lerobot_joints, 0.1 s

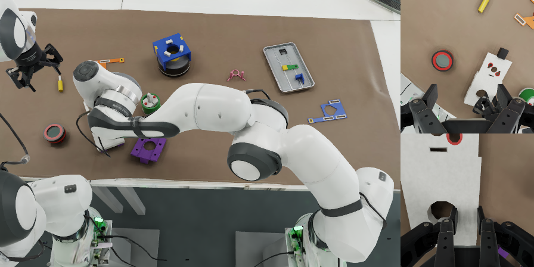R joints 57 55 13 -56 -14 111 45, 323 311 35, 3 1 -100, 44 -90 0, 30. L joints 12 -34 -4 -141 -3 107 -34, 366 478 246, 0 0 -100, 73 -68 0, 85. Camera -181 9 1031, 44 0 -90, 3 -100 2
{"right_j1.pos": 57.5, "right_j2.pos": 54.6, "right_j3.pos": 13.4, "right_j4.pos": -56.1, "right_j5.pos": -13.7, "right_j6.pos": 111.1, "right_j7.pos": 45.0, "right_grip.pos": 34, "left_j1.pos": 12.3, "left_j2.pos": -33.9, "left_j3.pos": -4.2, "left_j4.pos": -140.6, "left_j5.pos": -2.7, "left_j6.pos": 107.1, "left_j7.pos": -33.7, "left_grip.pos": 97}

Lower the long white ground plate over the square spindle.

{"right_j1.pos": 57.6, "right_j2.pos": 55.1, "right_j3.pos": 13.5, "right_j4.pos": -55.4, "right_j5.pos": -13.6, "right_j6.pos": 111.0, "right_j7.pos": 44.8, "right_grip.pos": 0, "left_j1.pos": 12.3, "left_j2.pos": -33.9, "left_j3.pos": -4.2, "left_j4.pos": -140.6, "left_j5.pos": -2.7, "left_j6.pos": 107.1, "left_j7.pos": -33.7, "left_grip.pos": 97}
